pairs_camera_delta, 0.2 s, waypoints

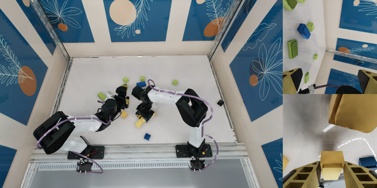R 6 156 952, -18 72 67, 79 52 -34, 32. L -82 -5 917, 45 -66 61, -4 -69 -72, 84. Camera 939, 0 -52 -86

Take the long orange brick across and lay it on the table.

R: position x=-13 y=-76 z=-22 rotation rx=+20.1 ry=+0.4 rz=+10.0 grip=-6 | L: position x=+2 y=-18 z=-11 rotation rx=+2.8 ry=+1.9 rz=-2.7 grip=-1
